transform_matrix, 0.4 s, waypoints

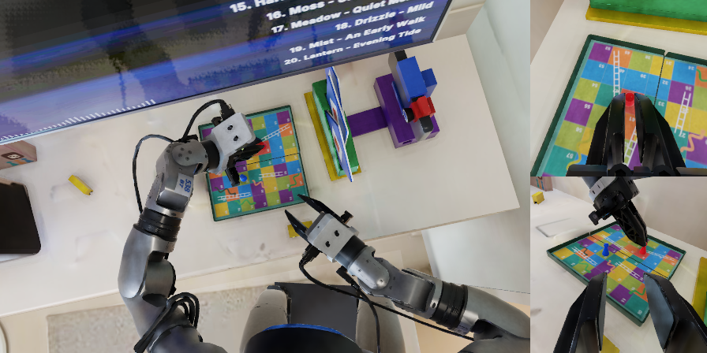R 249 35 69, 63 75 -22, 78 -62 10, 30. L 364 108 34, 34 -65 -68, -88 -47 1, 7. Camera 156 -6 850, 18 12 -98, 3 -99 -12
right matrix: 0.062 0.777 0.627 0.249 0.236 -0.621 0.747 0.035 0.970 0.102 -0.222 0.069; gripper: 0.030
left matrix: 0.327 -0.883 0.336 0.364 -0.598 -0.469 -0.650 0.108 0.731 0.012 -0.682 0.034; gripper: 0.007

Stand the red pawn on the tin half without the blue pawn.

right matrix: 0.061 0.773 0.631 0.249 0.237 -0.625 0.743 0.034 0.970 0.104 -0.222 0.070; gripper: 0.031
left matrix: 0.340 -0.880 0.331 0.363 -0.592 -0.474 -0.652 0.108 0.731 0.026 -0.682 0.032; gripper: 0.000
